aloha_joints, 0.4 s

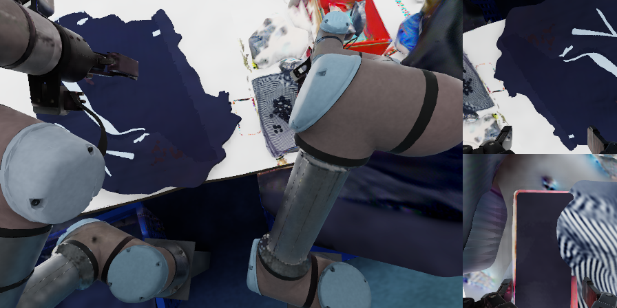R joints 78 -54 91 -128 -90 -98, 674 -229 18, 0 0 -100, -100 5 0, 83. L joints 71 -126 111 -103 -82 -15, 377 277 439, 49 -3 -87, 2 100 -2, 88. Camera 64 1 819, 37 6 -93, 8 -100 -3
[1.242, -2.205, 1.946, -1.803, -1.436, -0.260, 1.00, 1.367, -0.936, 1.594, -2.225, -1.579, -1.716, 0.95]

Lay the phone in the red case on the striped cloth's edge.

[1.242, -2.205, 1.946, -1.803, -1.436, -0.260, 1.00, 1.368, -0.964, 1.584, -2.189, -1.579, -1.716, 0.96]
